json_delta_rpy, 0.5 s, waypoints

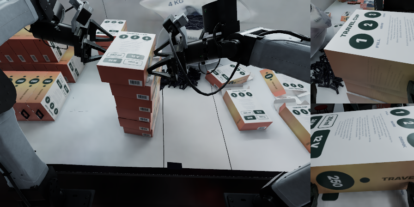R 312 23 300, 12 93 -34, 99 -14 -4, 98. L 381 173 307, 14 -94 -31, -99 -14 -3, 98. Camera -77 21 552, 66 0 -75, 2 -100 2

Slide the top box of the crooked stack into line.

{"right": {"position": {"x": -3.7, "y": -16.1, "z": 6.0}, "rotation": {"roll": 0.5, "pitch": -1.0, "yaw": -0.6}}, "left": {"position": {"x": -11.3, "y": -38.2, "z": 4.0}, "rotation": {"roll": -1.9, "pitch": 2.9, "yaw": -1.6}}}
